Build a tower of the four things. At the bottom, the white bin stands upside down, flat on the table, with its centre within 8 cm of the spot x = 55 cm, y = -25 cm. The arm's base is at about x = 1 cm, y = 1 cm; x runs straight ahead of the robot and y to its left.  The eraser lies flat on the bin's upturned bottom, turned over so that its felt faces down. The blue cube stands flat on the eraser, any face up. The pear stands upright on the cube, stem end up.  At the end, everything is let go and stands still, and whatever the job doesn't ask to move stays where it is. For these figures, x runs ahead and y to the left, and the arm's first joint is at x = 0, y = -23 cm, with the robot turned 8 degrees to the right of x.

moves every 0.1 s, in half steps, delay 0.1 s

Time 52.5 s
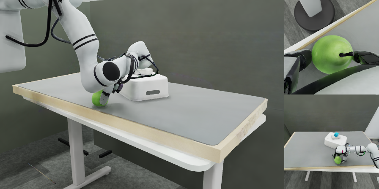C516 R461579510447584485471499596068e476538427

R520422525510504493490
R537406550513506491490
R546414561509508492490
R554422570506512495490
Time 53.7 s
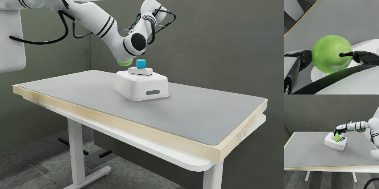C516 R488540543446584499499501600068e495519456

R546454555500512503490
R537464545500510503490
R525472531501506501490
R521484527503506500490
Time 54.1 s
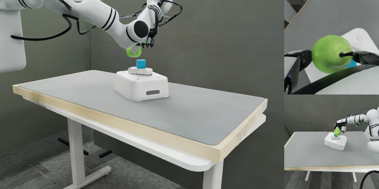C516 R497532554444583503508502600068e497510466

R521492527501506499490
R520494525503506497490
R513492521503506500490
R512494516
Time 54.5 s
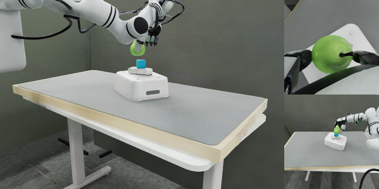C516 R501532558445584506513502599068e497507469

R510494515503502500490
R508492515503504500490
R506492513
R509494513501502499490
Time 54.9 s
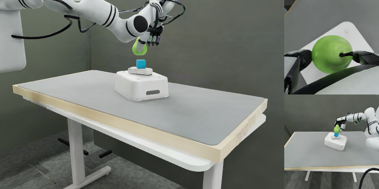C516 R503532560445584507515501599068e496506470

R507494510
R503494506
R500494503
R500494503
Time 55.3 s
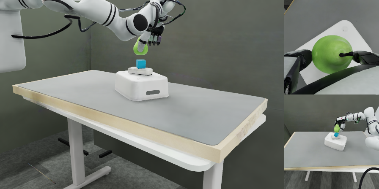C516 R504532561446584508516501599068e496505471

R500494503
R500494503
R499496501
hold
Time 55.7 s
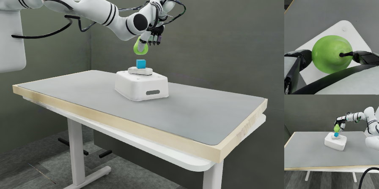C516 R504531562446584508516501599067e496505471

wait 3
R500510500
R501518501
R500522500
R500520500
R500518500
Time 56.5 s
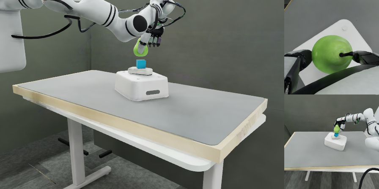C516 R504534562446584508515500599067e496506471

R501516501
R501516501
R500514500
R500508500
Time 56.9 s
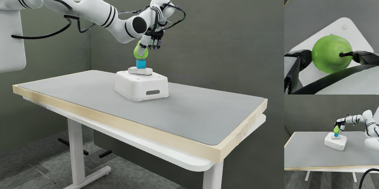C516 R504537562446584508515500599067e495507471

hold
hold
hold
hold
R501500499500502500526
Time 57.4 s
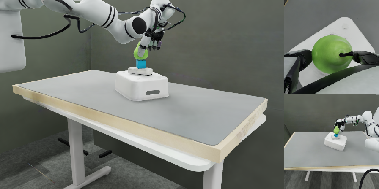C516 R504538562446584508516501599067e495507470

R501500499500502500526
R501502499501500499523
R503502497500500500513
R501500499500500500508
